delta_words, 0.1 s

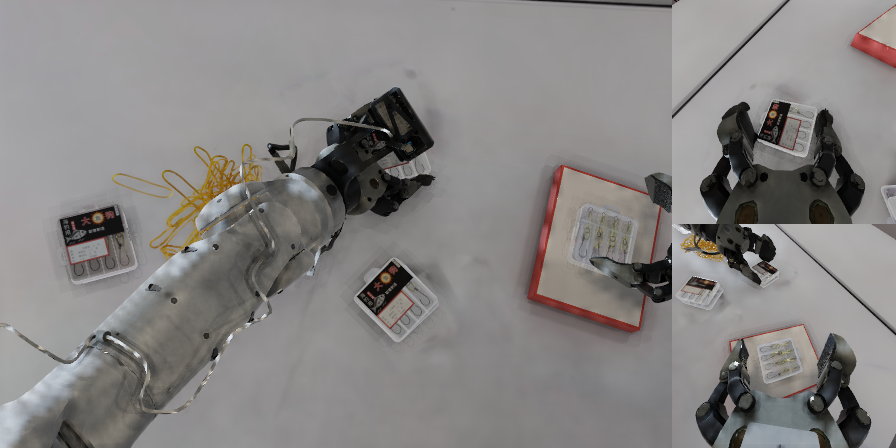R 418 793 239, -71 41 57, 57 -16 81, 101. L 196 856 337, 68 42 60, 60 16 -79, 84. Camera 883, 14 95 27, 99 -14 0

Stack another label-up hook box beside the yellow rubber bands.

R right 0 open 1 L up 3 tipaway 0 close 24
